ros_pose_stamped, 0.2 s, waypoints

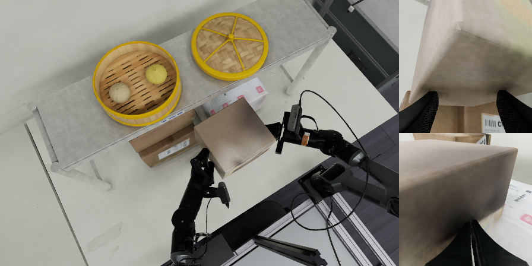R 262 -152 225, 73 65 -22, 67 -74 2, 0. L 263 58 243, 59 -72 -37, -51 2 -86, 62. Camera 114 180 1099, 26 -16 -95, -52 -86 0
right_pose: {position: {x: 0.2624, y: -0.1520, z: 0.2251}, orientation: {x: -0.727, y: -0.285, z: -0.586, w: 0.218}}
right_gripper: {position: 0.0000}
left_pose: {position: {x: 0.2629, y: 0.0583, z: 0.2428}, orientation: {x: -0.423, y: 0.711, z: -0.556, w: 0.085}}
left_gripper: {position: 0.0619}

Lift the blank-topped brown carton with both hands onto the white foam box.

right_pose: {position: {x: 0.2580, y: -0.1497, z: 0.2643}, orientation: {x: -0.671, y: -0.337, z: -0.595, w: 0.286}}
left_pose: {position: {x: 0.2587, y: 0.0071, z: 0.2710}, orientation: {x: -0.372, y: 0.720, z: -0.583, w: 0.057}}
left_gripper: {position: 0.0631}
